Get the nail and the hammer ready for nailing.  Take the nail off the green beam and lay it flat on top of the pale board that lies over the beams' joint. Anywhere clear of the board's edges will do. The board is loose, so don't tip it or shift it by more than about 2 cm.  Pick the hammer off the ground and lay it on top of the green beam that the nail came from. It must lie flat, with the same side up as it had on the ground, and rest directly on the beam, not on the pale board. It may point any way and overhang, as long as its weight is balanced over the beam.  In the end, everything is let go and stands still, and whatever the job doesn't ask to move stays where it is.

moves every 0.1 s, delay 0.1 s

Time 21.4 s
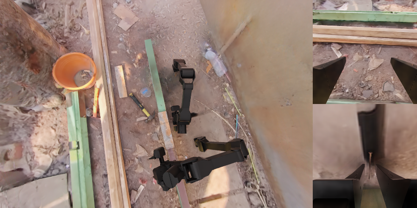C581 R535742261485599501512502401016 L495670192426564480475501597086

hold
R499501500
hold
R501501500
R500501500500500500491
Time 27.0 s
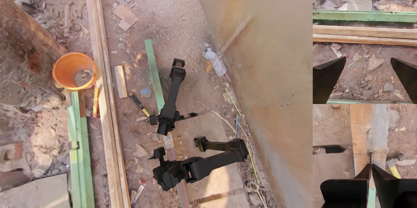C581 R516708257497600494402496480003 L495670192426564480475501597086

R500500500500500500514
R500500500500500500508
R499499500500500500515
R500499500
R498490500497500501508
R496483502496500501500
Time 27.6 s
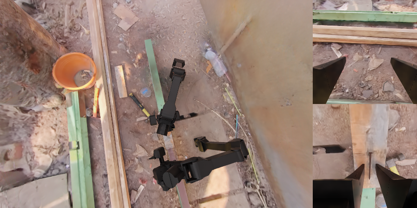C581 R516708257497600494402496480020 L495670192426564480475501597086

R476482512497495502513
R457486522498489502513
R444494529501483503520
R442500531502479504511
R448517528506478502515
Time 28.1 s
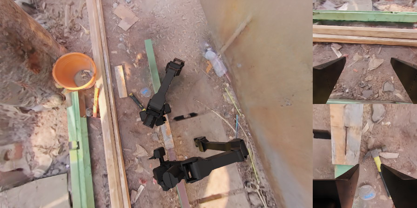C581 R498702266496600491407493464045 L495670192426564480475501597086

R452530525508479500506
R467535518508483498505
R477534513507486498500
R488523507504491498500
R492516505503494499500
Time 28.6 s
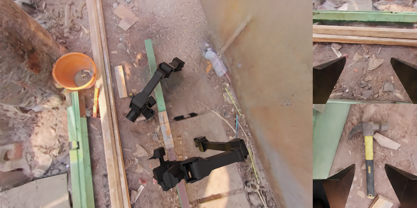C581 R480716276500600501422501437056 L495670192426564480475501597086

R496505502
R499502500
hold
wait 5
R501505499
R502510496
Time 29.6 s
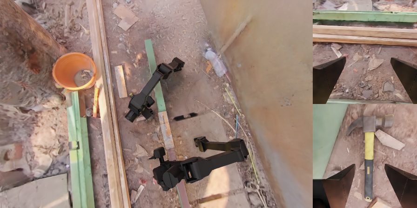C581 R478719277501600503424503435056 L495670192426564480475501597086

R504522494500500500491
R506531492500499500491
R504531495
R503527498
R501517500
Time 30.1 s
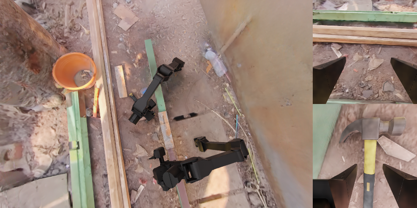C581 R481730274501600503425502434047 L495670192426564480475501597086

R500512500
R500505500500500500460
R500502500500500500460
R501501501500500500468
R500501500500500500480
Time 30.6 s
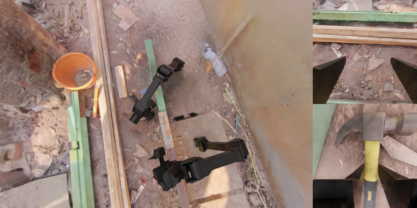C581 R481734275501600503425503434020 L495670192426564480475501597086

R500500499500500500480
R500500499500500500480
hold
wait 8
R498494500
R498488500
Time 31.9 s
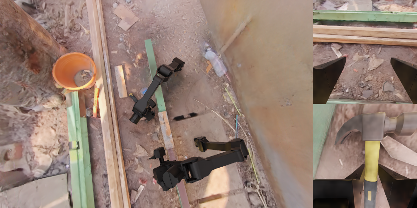C581 R481734275501600503425503434020 L495670192426564480475501597086

R495472500
R493457502498500501490
R492444508496504502490
R493440512495508503490
R507446521496513503490
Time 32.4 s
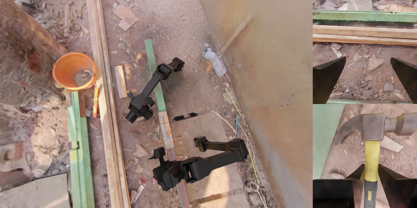C581 R477717276499600500423500436020 L495670192426564480475501597086

R523454529497516501490
R540474533501517498490
R548489534503518496490
R552501534504517496490
R549505533503517498490
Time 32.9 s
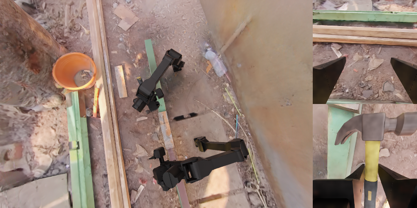C581 R493702290500600501408500460020 L495670192426564480475501597086

R538511527501514499490
R528516521500511500490
R516514512500507500490
R509511507500504500490
R503504503
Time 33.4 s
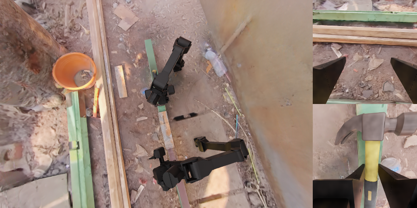C581 R509707300501600503402501479020 L495670192426564480475501597086

hold
hold
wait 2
R500501501
R500503501
R500504501
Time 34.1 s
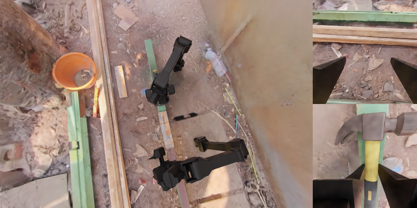C581 R509708301501600503402501480020 L495670192426564480475501597086

R500503500
R500504500
R500505500
R500506500
R500504500
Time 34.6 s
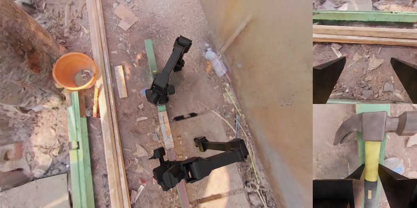C581 R509710301501600503402501480020 L495670192426564480475501597086

R500500500
R500500500
hold
hold
hold
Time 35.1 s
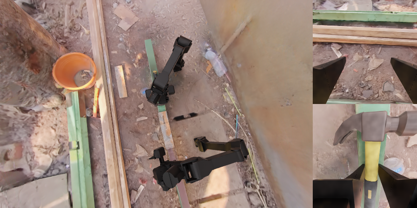C581 R509710301501600503402501480020 L495670192426564480475501597086

R500500500500500500514
R500501500500500500509
R500500500500500500519
R500499501500500500505
R500492501500500500510
R500485499
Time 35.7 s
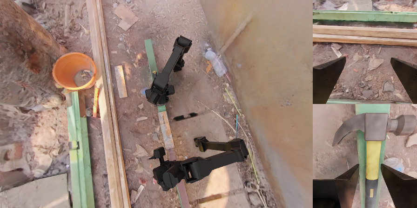C581 R509710301500600502402500480040 L495670192426564480475501597086

R497470503500500500514
R494459507500500500513
R483461515497500502511
R476469521495500504500
R479481518495500504500
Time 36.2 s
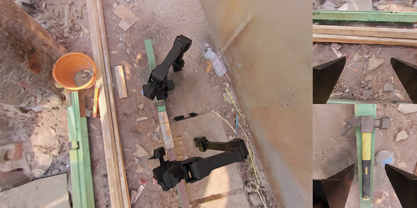C581 R504694305499600500402499480058 L495670192426564480475501597086

R487488512497500503500
R494496505
R498498501
hold
hold
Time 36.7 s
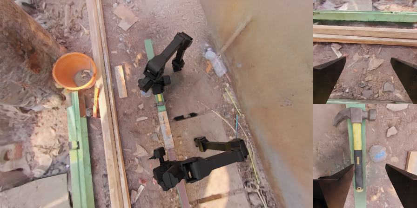C581 R499690309496600496402495480059 L495670192426564480475501597086

hold
hold
hold
hold
hold
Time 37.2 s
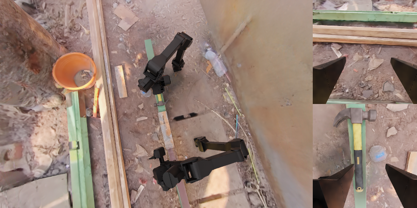C581 R499690309495600496402495480059 L495670192426564480475501597086

hold
hold
hold
hold
hold
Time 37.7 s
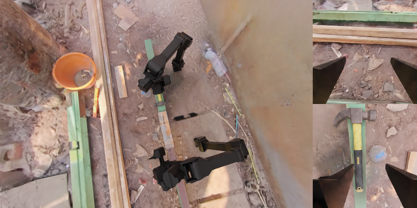C581 R499690309495600496402495480059 L495670192426564480475501597086

done
